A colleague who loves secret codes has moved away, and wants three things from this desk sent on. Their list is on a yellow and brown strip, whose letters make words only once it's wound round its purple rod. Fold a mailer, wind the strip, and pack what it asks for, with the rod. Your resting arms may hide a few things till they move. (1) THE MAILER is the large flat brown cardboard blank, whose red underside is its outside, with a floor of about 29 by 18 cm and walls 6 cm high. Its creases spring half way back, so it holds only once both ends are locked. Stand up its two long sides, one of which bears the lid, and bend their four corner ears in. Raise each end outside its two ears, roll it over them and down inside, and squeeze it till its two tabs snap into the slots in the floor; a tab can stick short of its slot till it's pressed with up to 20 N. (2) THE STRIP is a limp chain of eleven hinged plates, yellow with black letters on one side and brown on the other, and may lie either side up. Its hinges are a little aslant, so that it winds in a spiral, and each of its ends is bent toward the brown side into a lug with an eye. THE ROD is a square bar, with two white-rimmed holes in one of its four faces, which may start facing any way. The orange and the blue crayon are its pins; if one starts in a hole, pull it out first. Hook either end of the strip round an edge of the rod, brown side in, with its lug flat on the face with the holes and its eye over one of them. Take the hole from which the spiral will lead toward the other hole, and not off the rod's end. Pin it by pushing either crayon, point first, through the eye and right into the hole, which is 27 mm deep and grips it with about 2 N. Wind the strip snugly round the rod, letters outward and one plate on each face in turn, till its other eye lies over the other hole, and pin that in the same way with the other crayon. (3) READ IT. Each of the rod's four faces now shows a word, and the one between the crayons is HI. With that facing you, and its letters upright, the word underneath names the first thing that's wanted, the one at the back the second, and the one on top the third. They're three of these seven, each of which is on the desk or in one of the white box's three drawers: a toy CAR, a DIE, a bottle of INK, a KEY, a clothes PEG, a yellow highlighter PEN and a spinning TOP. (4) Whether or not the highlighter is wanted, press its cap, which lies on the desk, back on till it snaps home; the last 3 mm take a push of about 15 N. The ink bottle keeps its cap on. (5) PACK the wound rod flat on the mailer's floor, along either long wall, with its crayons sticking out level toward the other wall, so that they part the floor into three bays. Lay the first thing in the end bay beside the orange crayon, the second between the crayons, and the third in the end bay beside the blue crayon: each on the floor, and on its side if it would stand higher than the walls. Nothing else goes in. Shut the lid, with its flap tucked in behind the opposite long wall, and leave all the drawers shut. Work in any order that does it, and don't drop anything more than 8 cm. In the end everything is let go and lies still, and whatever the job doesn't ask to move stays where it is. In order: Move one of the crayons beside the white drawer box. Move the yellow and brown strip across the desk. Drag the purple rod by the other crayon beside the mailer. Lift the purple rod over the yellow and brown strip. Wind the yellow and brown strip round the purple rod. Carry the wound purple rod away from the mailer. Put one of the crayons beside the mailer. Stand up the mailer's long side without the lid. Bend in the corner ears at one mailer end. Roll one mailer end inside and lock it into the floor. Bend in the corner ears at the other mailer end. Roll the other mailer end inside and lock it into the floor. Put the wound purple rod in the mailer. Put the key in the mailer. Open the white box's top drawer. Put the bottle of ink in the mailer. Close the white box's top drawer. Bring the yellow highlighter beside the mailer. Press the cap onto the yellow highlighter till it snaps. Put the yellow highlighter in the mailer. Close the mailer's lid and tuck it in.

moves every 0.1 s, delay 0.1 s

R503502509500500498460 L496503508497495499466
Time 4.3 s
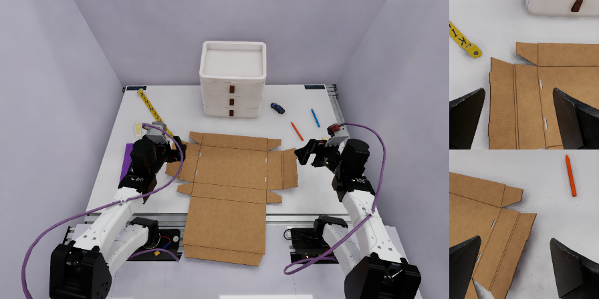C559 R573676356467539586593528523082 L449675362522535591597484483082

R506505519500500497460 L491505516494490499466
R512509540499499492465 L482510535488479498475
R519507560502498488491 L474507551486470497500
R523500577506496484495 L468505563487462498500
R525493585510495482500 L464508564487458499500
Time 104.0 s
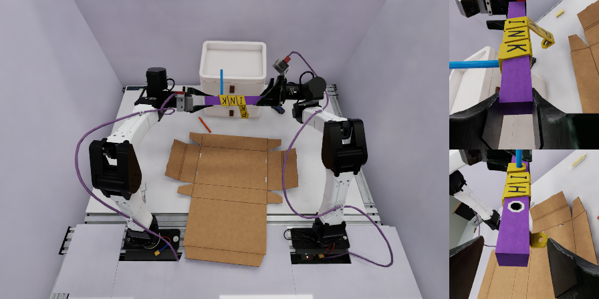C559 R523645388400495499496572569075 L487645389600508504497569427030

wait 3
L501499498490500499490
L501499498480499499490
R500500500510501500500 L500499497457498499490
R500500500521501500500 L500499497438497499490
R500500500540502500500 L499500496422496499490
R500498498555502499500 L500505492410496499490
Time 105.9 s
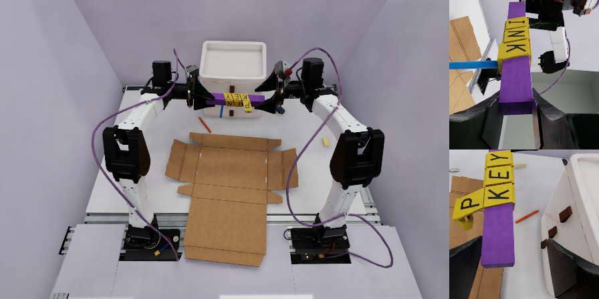C559 R524646394402514511508483598075 L489641386600509499509401507030

R504492479553514463500 L495503502434496498490
R507497488538512472500 L494501502452497498490
R509506501520509484500 L494495501472499498490
R508514506508506491500 L494494499485499498490
R504509502503502496500 L494495498493500498490
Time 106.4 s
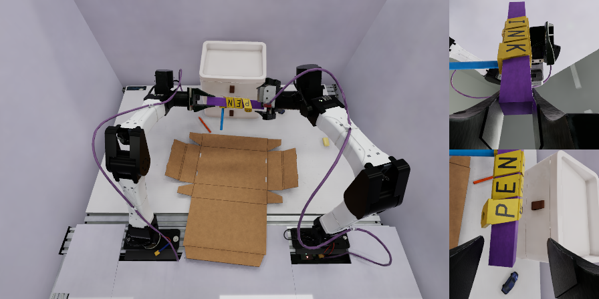C559 R524643388415536538504432574075 L489643388600507499506428569030

R498501498 L494496497497500498490
R496499495501497501500 L494496496
R495499494500497502500 L494496495
R495499494500497502500 L494496495
R495499494500497502500 L496493496
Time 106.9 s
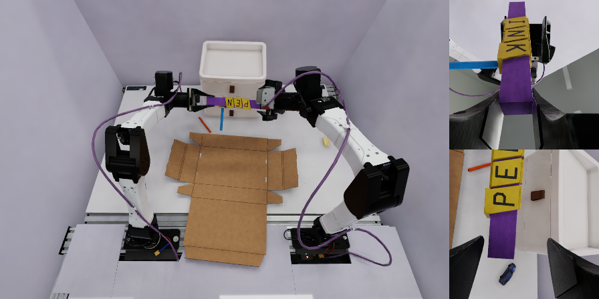C559 R526645389418539542504431572075 L488644388600506499505432573030

R495496494500497502500 L498491496
R496494495500497502500 L500492496
R497494496501498502500 L500496497
R499495497
R499495498 L501504501
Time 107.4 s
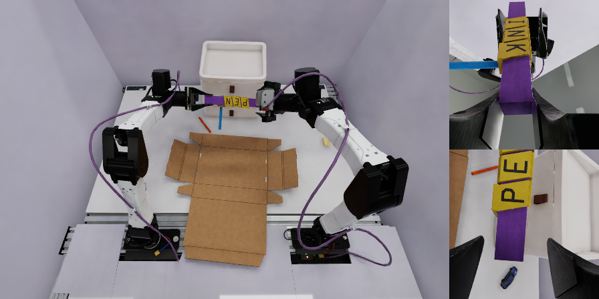C559 R524645388416537540503431572075 L487640387600505499504430571030

R500497499 L501505502
L501504502
R500502500 L501504502
R500502500 L501504502
R501502501 L501504502
R501502501 L501504502
R501502501 L501504502
R501502501 L501504501
R501502501 L501504502
R501502501 L500504502
R501502501 L500503502
R501502501 L500503502
R500507502 L500503501
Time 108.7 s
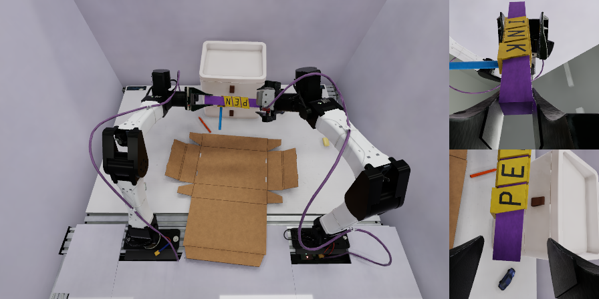C559 R524643388416536540503430571075 L487640387600505499504431572030

R500511504 L500503502
R500511504499500500460 L500503502
R500506504500500500460 L500503502
R500503504500500500460 L501502501
R500503504500500500462
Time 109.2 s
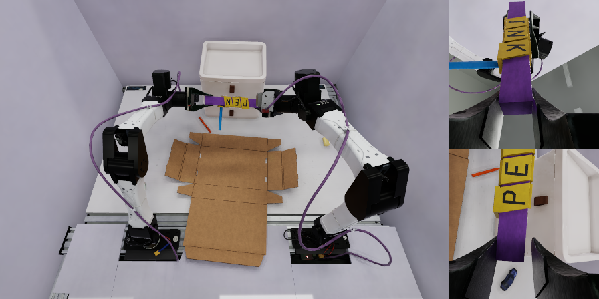C559 R524646387416537539503431572034 L487641387600505499505431573030

R500502504500500500467
R500501504501500500471
R500501504501500500471
R500501504501500500471
R500501504
R499501503
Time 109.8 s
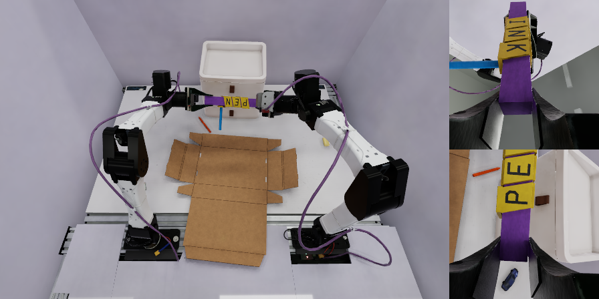C559 R524646388416537539503431572030 L487641387600506499504431573030

hold
hold
hold
hold
L500499499500501500540
L500499499500501500540
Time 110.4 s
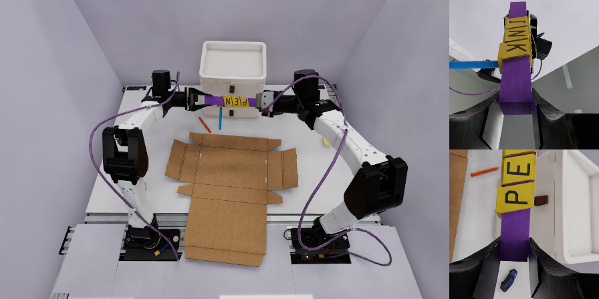C559 R524646388416536540503430572030 L487641387600506500504431572031

L499499499500501500540
R501498499 L499499500499501500511
R501496499 L499498500499501500507
R501496499 L500498500
R500496498
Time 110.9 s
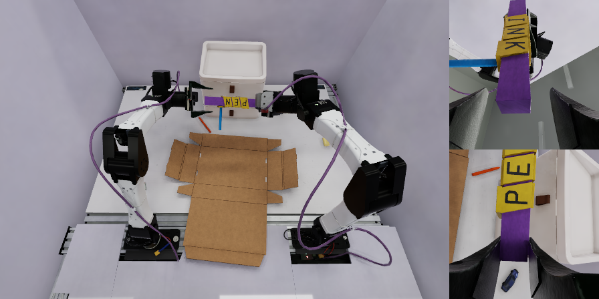C559 R524647389416537539503431572030 L487641387600506500505431572076

R500496498
R500497498
R501497499
R501497499
R500497499
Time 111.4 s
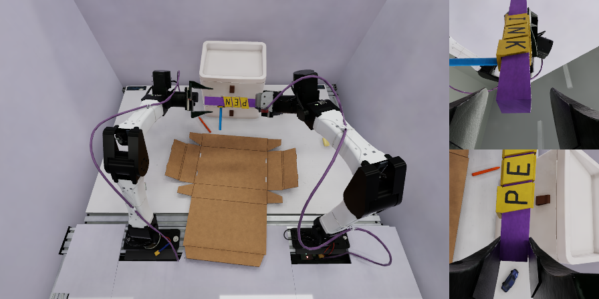C559 R524647389416537539503431572030 L487642387600506499505432573076

R500497499
R500496499
R500496499
R500496499
R500496499
R500496499
R500496499
R500496499
R500498500
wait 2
